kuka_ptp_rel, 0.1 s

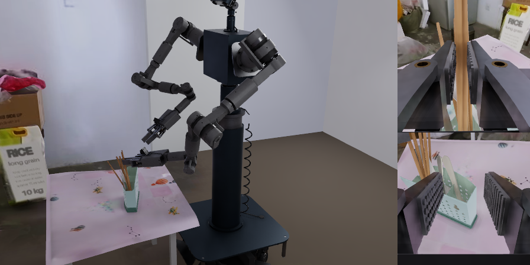R joints -54 92 -3 -112 -28 103 104, 387 -117 271, 81 20 -55, 18 -98 -10, 36. L joints 33 83 30 -74 51 64 -147, 520 31 242, 73 -65 -24, -66 -75 2, 10. Torso joints 47. Base. Head 0 60. Camera 825 1646 967, -35 -87 -34, -93 38 0

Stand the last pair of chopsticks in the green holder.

R: GRIP(38.2)
L: PTP_REL {A1 -0.44, A2 -0.26, A3 -0.33, A4 -0.60, A5 -0.83, A6 -0.94, A7 0.69}
L: GRIP(0.0)
